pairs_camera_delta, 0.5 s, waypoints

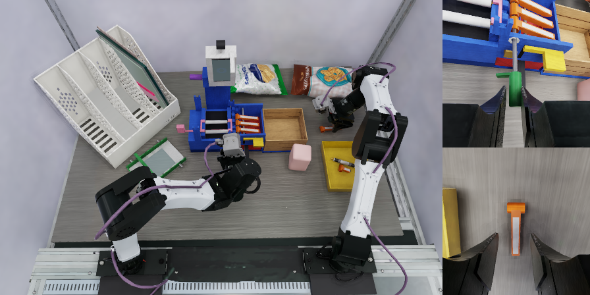R 408 -82 1101, -42 47 77, -10 -87 48, 38. L 58 27 964, 9 -65 75, 96 -15 -25, 15. Camera 964, -2 -49 -87

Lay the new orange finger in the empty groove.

R: position x=+7 y=+11 z=+22 rotation rx=-0.5 ry=+2.3 rz=-0.5 grip=+1 | L: position x=+0 y=+0 z=+0 rotation rx=+0.0 ry=+0.0 rz=+0.0 grip=-15
